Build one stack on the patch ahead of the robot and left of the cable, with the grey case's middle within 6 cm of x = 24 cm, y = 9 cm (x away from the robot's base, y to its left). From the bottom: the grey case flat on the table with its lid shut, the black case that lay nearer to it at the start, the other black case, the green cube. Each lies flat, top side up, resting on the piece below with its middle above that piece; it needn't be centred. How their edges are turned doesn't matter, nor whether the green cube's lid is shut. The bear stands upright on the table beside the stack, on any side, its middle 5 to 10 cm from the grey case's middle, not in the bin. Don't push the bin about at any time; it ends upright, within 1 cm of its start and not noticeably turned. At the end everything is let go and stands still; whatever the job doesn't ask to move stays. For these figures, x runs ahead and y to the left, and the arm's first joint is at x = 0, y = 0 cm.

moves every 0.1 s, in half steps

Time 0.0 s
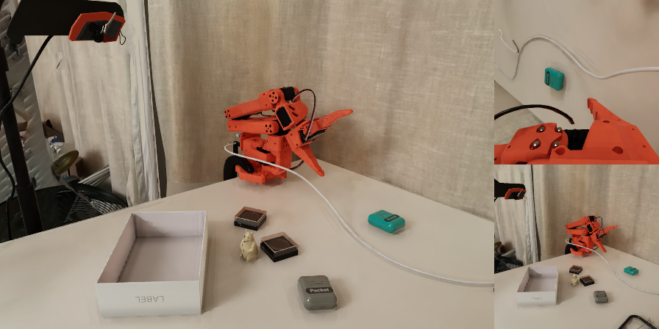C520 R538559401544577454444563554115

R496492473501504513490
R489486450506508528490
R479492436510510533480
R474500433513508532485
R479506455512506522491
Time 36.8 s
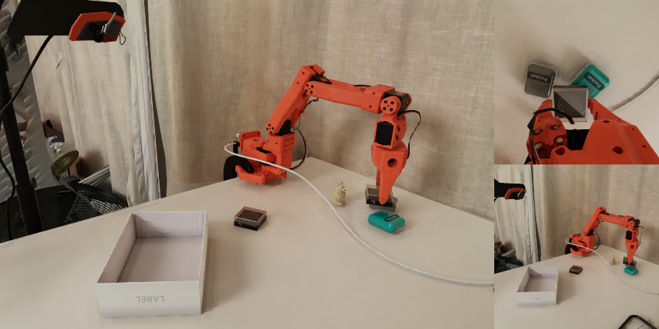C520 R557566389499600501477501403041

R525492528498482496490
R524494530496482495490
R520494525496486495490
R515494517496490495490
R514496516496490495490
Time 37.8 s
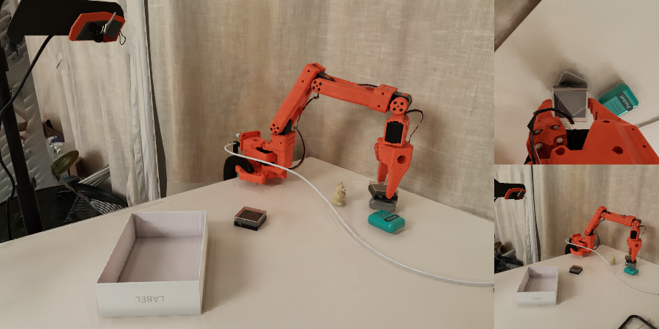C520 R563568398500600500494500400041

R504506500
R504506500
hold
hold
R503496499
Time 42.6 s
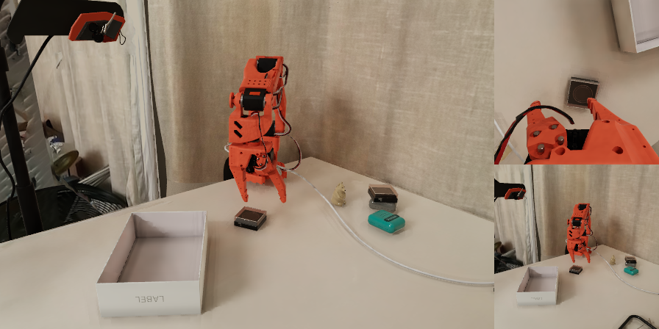C520 R504565385500600499404500528053

R485506509500518500500
R483506511500518500500
R486506510500516500500
R491504506500510500500
R493506507500508500500
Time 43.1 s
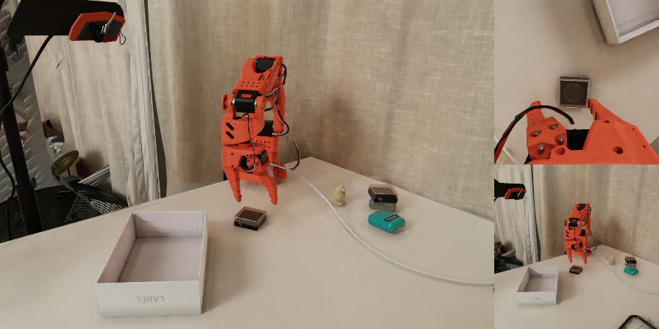C520 R501567387500600499408500538053

R491510506500510500500
R491510506500512500500
R491508506500510500500
R496506507
R498502503
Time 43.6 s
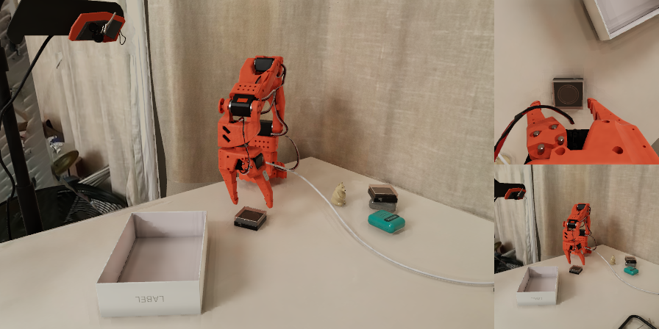C520 R499568388500600498410500543053

hold
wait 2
R498506499
R499512497
R501512498
R502516504
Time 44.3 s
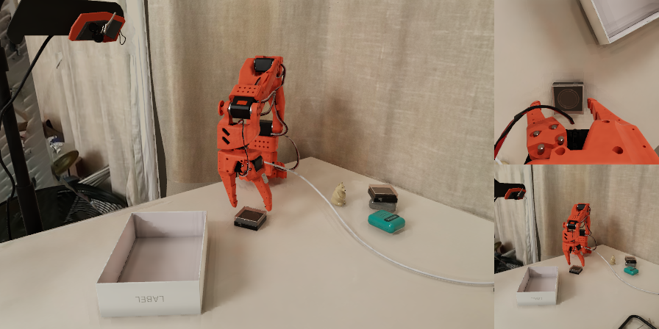C520 R499569387499600496410501544053

R503518507
R503518509506498499500
R503516507
R501516506
R501518506
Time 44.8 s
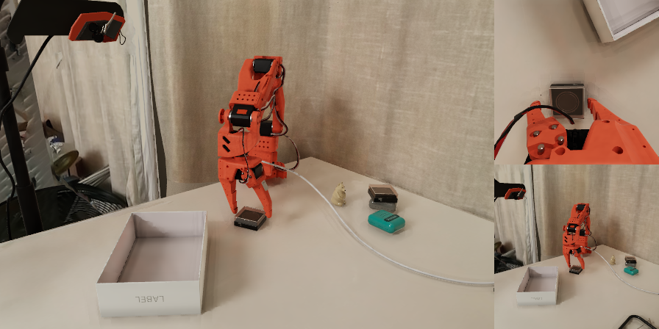C520 R499573387499600496410501544053

R502516504
R501510506503500499474
R501506506503500499474
R502504504503500499482
R502502504503498499486
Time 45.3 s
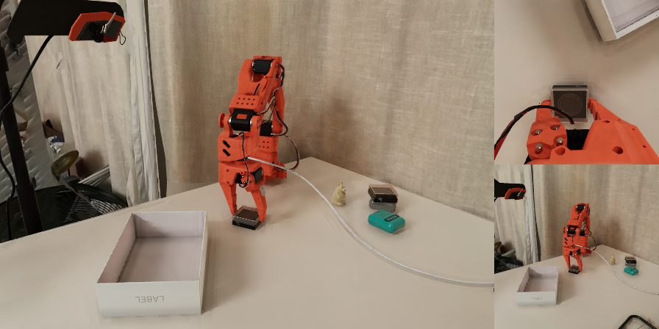C520 R499574387499600497410501544042

R502502504503498499486
R501504503503500499486
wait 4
R513480494500490500490
R526460486500480500490
R541460474499468502490
R547466464492464502490
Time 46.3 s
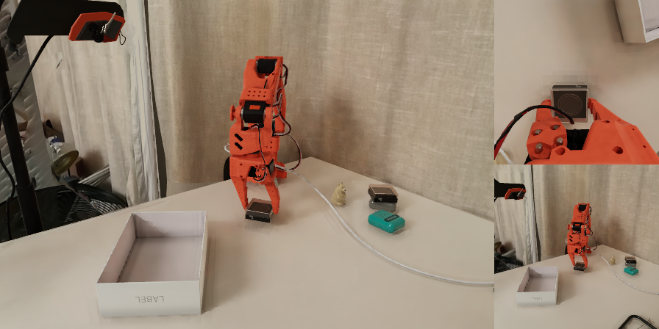C520 R506570386500600500404500530042

R555476471494462501490
R557480475496462500490
R561482480497462501490
R563484484496462500490
R564484489496462500490
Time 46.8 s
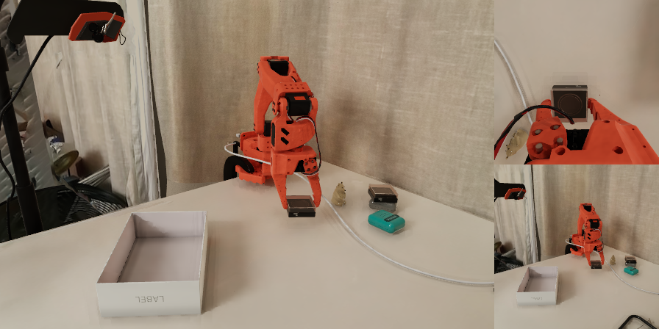C520 R522566381500600499400500495042

R565484495496462500490
R567482500497462498490
R569482504498462499490
R568482509497462498490
R568484516497462498490
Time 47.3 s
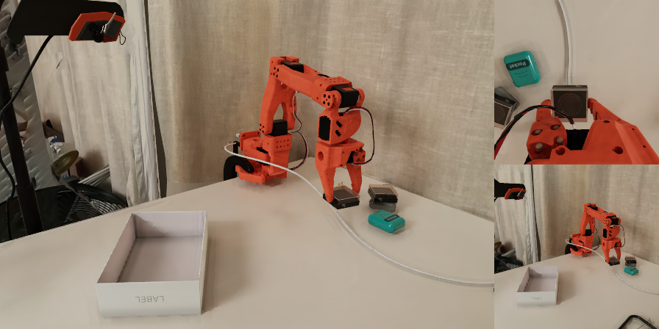C520 R539563384501600499408500461042

R542488508497478498490
R542488513497478498490
R557486523498468499490
R542486516497478498490
R537490520497480498490
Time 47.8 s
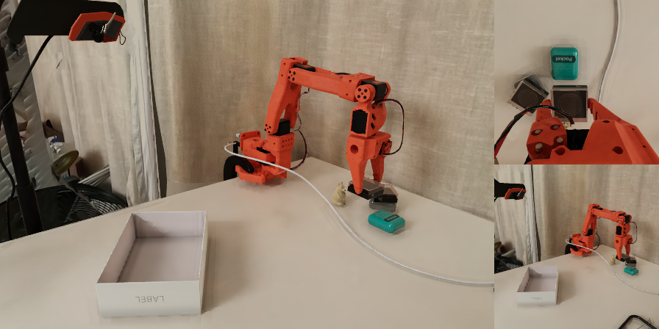C520 R550561389501600499419500442042

R548490529497472498490
R538490522497478498490
R527492517497484498490
R527496520498482496490
R522496517498486499490
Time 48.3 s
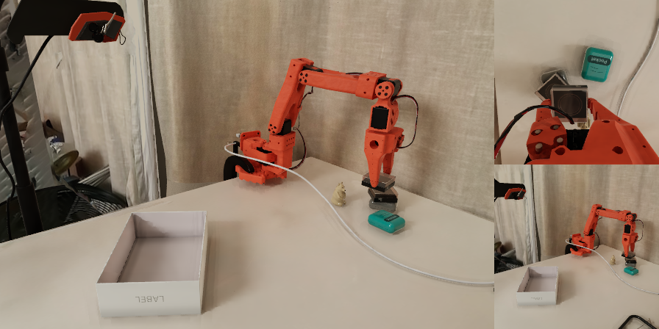C520 R558561395501600500431500428042

R518496512498490496490
R518498512498490496490
R514498511499492497490
R512500508499494497490
R513500506498494496490
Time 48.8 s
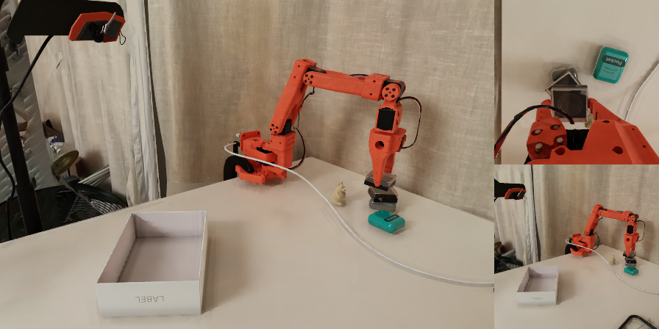C520 R560563398499600501436500423042

R511500502498496496490
R507504500
R506508499
R504506500
hold
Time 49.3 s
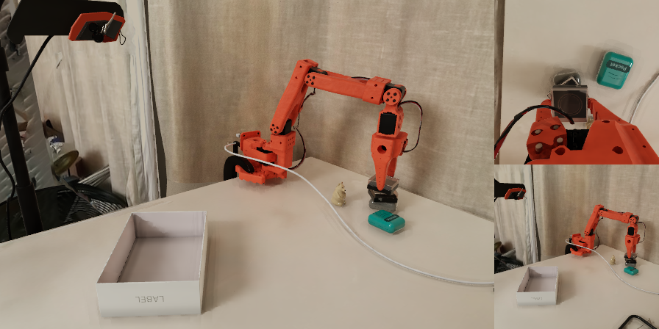C520 R561564398501600500437500423042

R502498501
R503496499
R503496499
R503496499
R503496499
R503496499
R502496501
R502498501498498499514
R502498501498498499514
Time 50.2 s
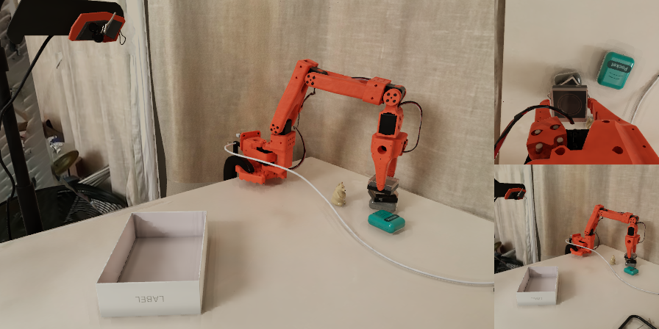C520 R562565398501600500437500423048

R500498500500500500511
hold
hold
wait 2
R499482497498502499500
R496464495
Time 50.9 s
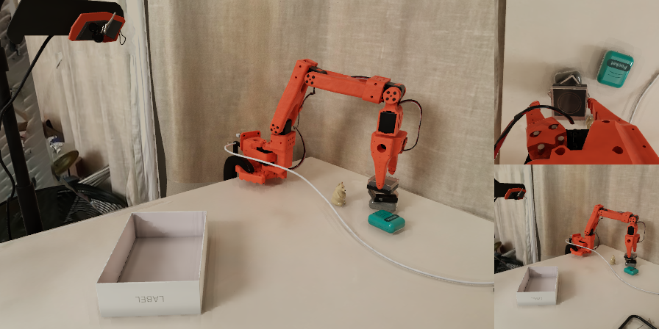C520 R561563399501600500437500422054

R494460472499514497500
R493466452498524496500
R485488438498530496500
R483506439498530496500
R486508462500520500500
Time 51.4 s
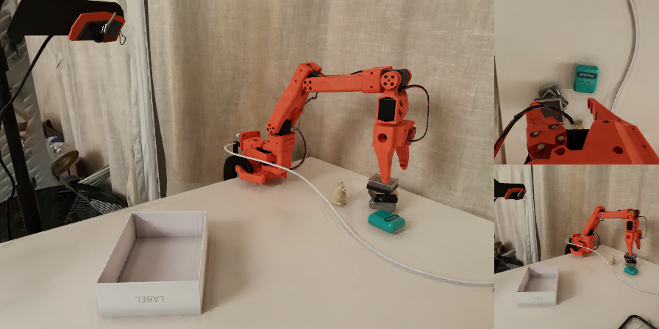C520 R559557387505600495424501435054

R489516476503514502500
R487526472504516505500
R488522478504514505500
R492520487503508502500
R492524490503508502500
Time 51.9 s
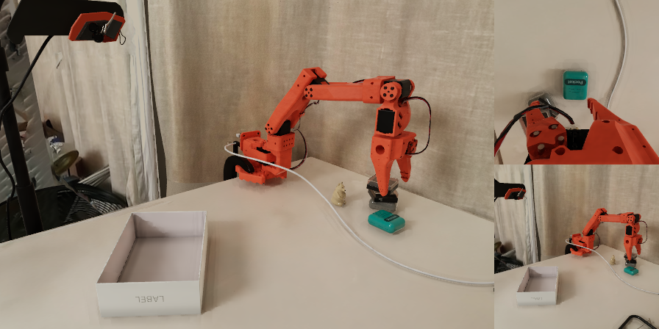C520 R558560383503600497419501441054

R493522493505506503500
R492522497505504503500
R493522496
R491522496503506502500
R492518497
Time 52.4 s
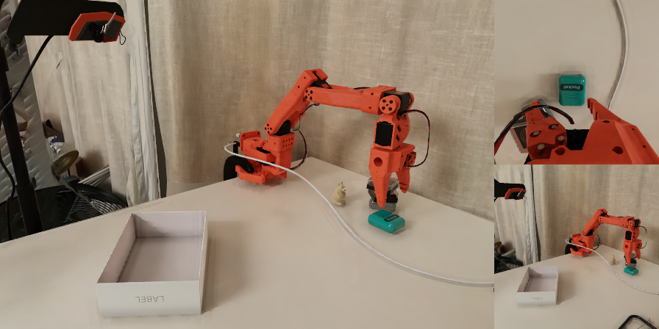C520 R557565382502600498418501442054

R492518497
R492518497
R494516498
R494510498
R495506497
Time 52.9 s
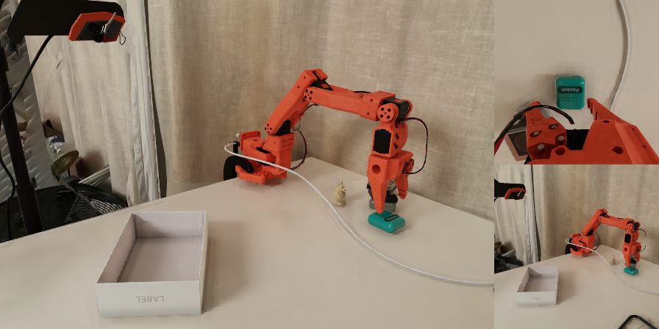C520 R557567382502600498418501443054

R495504497
R497504498
R496504500
R494506498
R497504498
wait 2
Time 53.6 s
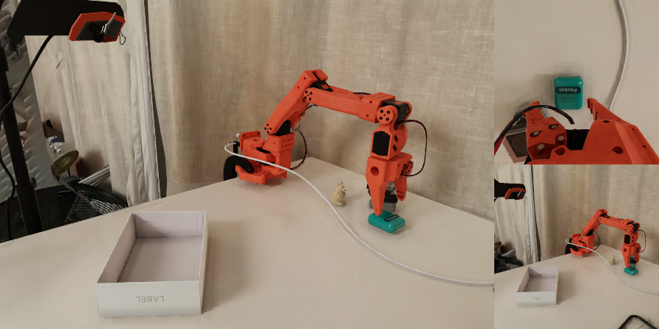C520 R556568382501600499417500444054

hold
hold
R502506501
R503512499
R506512499
R503514502
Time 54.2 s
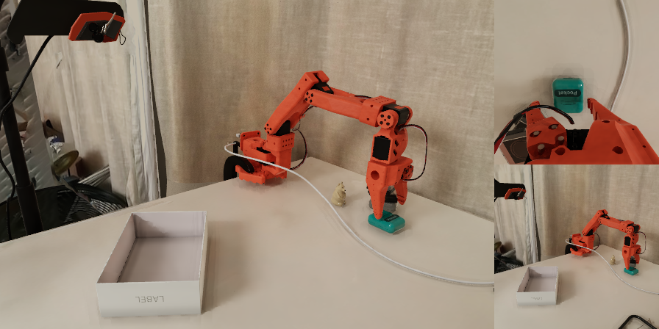C520 R557570381501600499417500444054

R501514503
R498516506
R500514504
R501508503
R501508503
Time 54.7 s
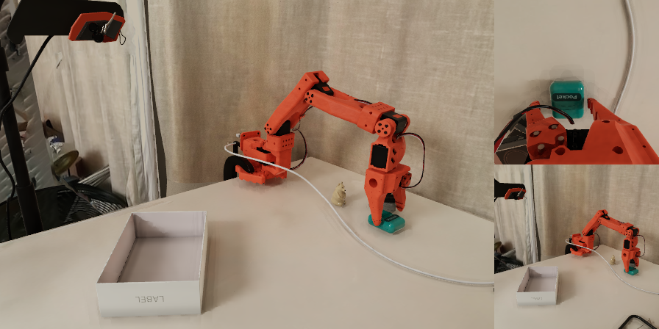C520 R556573381501600499417500444054

R501512503
R501514503
R501510503502498501471
R501504503502498501471
R502500501500498500481
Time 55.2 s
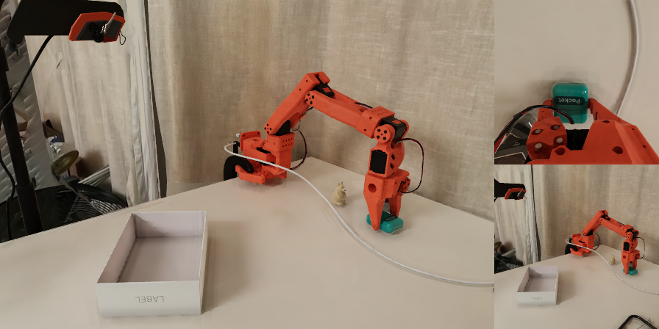C520 R556575382501600499417500444040

R501502503500498500487
R502500501500498500487
R502500501500498500487
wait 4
R500470500
R500440500
R507412500493498493490
